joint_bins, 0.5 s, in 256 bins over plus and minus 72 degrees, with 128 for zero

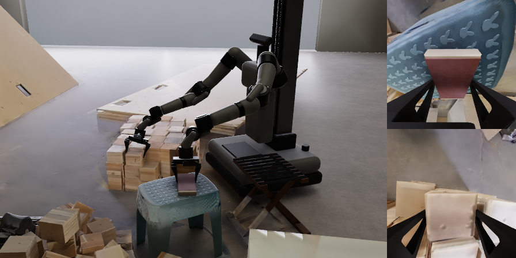R joints -37 3 -17 -48 -41 22 -55, 640 -136 208, 31 21 -93, 91 -36 22, 89. L joints -52 44 -42 -56 -40 -17 -72, 540 436 317, 7 24 -97, -96 28 0, 71. Camera 972 1779 1050, -31 -89 -34, -95 33 0

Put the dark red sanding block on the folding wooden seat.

127 126 131 131 125 126 128 138 128 128 128 128 128 128 128 85
